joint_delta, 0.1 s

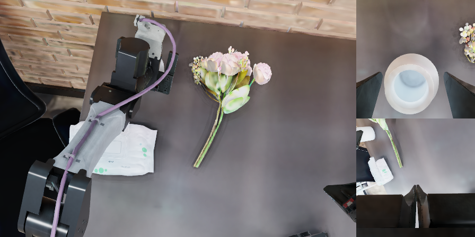R joints -86 66 53 -88 -47 -34, 118 -339 171, 72 18 -67, -54 -46 -71, 0. L joints -30 123 90 -5 0 0, 494 -35 77, 67 -40 -63, -50 -86 1, 86. Camera 49 -11 1056, 30 -6 -95, -20 -98 0

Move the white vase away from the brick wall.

L500500500500500500496
